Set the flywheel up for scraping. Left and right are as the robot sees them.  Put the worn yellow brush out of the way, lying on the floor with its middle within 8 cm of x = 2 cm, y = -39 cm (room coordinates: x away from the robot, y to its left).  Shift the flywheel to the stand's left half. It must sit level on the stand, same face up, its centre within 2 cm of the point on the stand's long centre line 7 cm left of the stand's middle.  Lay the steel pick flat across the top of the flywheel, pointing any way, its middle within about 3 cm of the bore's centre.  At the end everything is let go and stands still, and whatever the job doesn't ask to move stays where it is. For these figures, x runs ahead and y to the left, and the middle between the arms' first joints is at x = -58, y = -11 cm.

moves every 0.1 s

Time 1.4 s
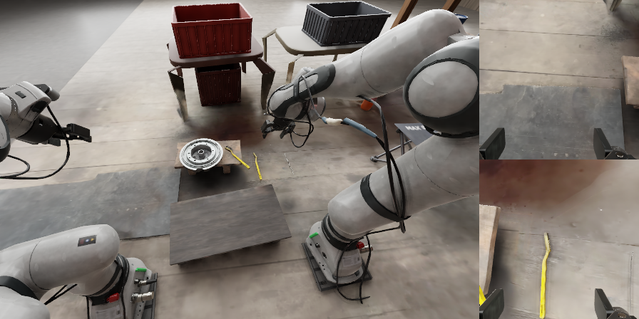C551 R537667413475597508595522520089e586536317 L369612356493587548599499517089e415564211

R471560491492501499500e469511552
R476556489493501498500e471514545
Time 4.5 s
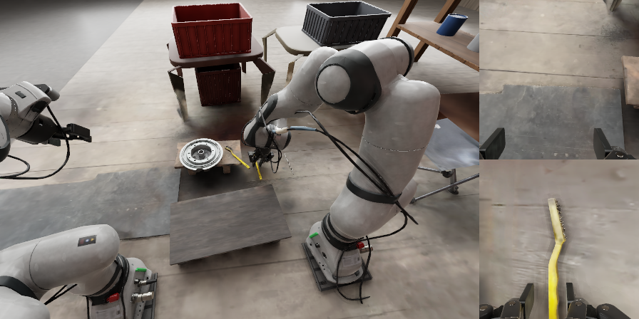C551 R522706404480598496597520516036e565549346 L369612356493587548599499517089e415564211

R500507501
R500500500
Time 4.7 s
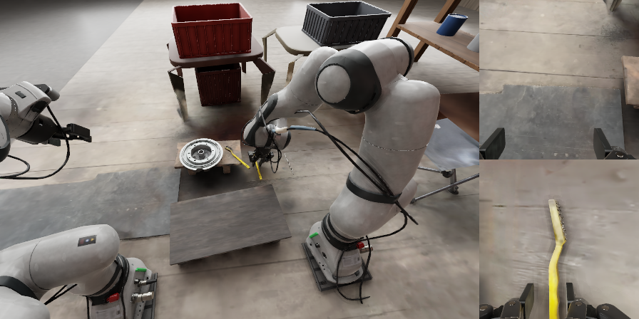C551 R522706404480598496597521516036e565549346 L369612356493587548599499517089e415564211

hold
hold
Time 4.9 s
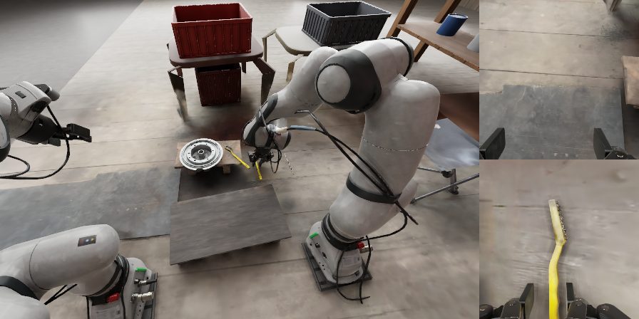C551 R522706404480598496597521516036e565549346 L369612356493587548599499517089e415564211

hold
R500500500500500500488
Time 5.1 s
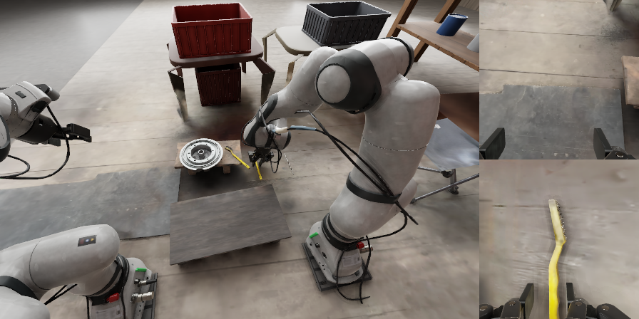C551 R522706404480598496597521516035e565549346 L369612356493587548599499517089e415564211

R500500500500500500488
R500500500500500500467
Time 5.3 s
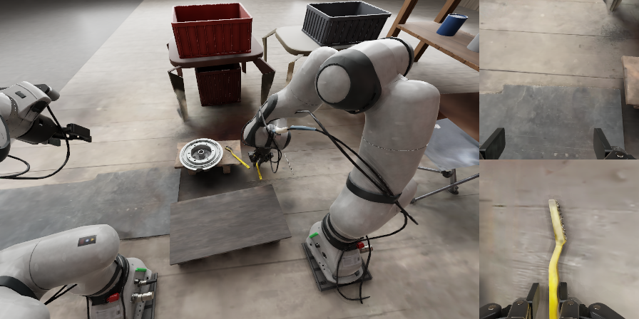C551 R522706404480598496597521516025e565549346 L369612356493587548599499517089e415564211

R500501500500500500476
R500501500500500500476
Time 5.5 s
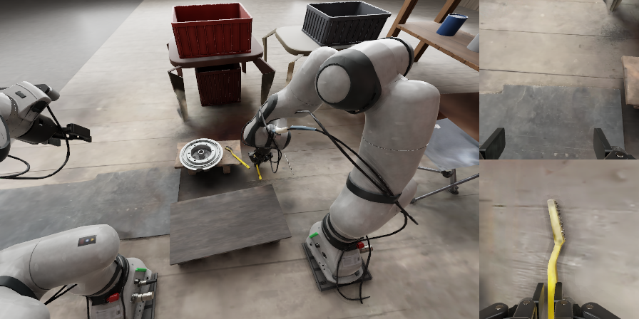C551 R522706404480598496597520516012e565549346 L369612356493587548599499517089e415564211

R500500500500500500485
R500496500500500500493
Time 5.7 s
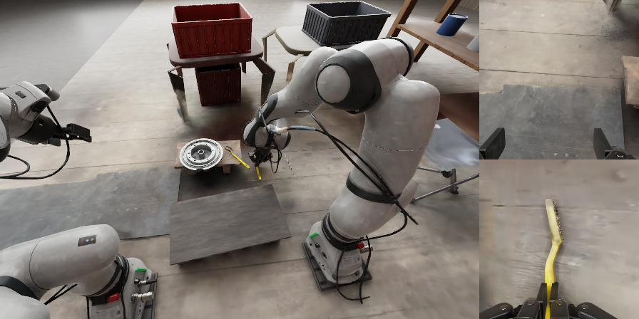C551 R522706404480598496597520516008e565549346 L369612356493587548599499517089e415564211

R500492500500500500493
R500481500500500500493
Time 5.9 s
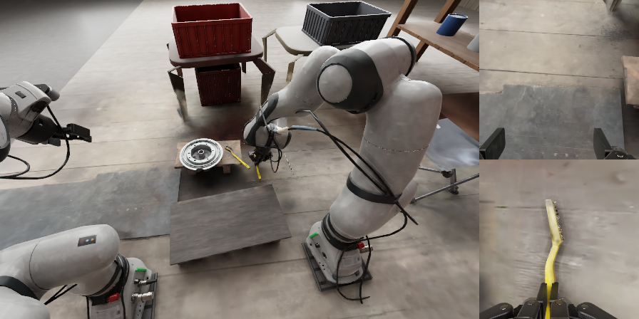C551 R522704405480598497597520516008e566548344 L369612356493587548599499517089e415564211

R501472499
R501480498
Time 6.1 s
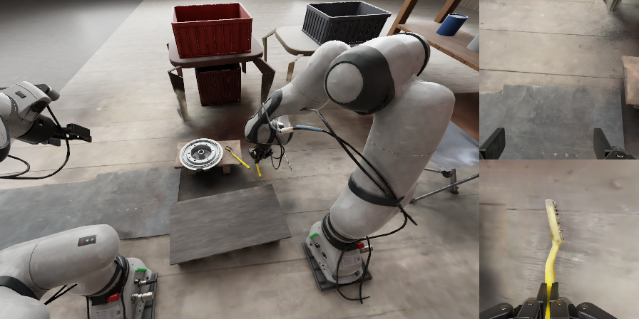C551 R522698405480598497597521516008e568546341 L369612356493587548599499517089e415564211

R501494498
R501505499
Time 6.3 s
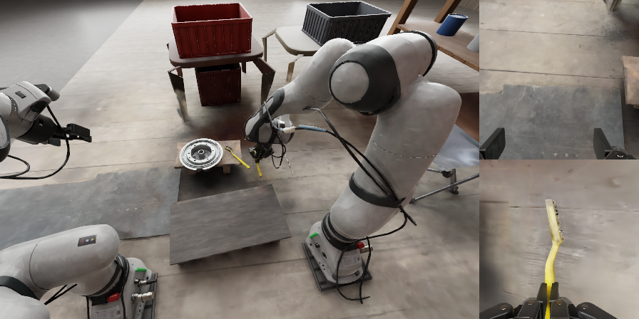C551 R523698404480598496597520516008e568545340 L369612356493587548599499517089e415564211

R500502501
R499498501
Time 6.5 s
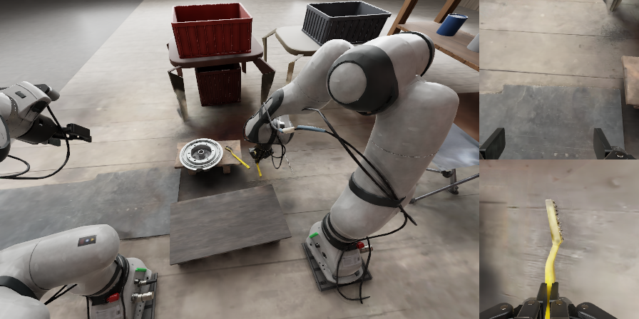C551 R522698404480598496597520516008e568545340 L369612356493587548599499517089e415564211

hold
hold
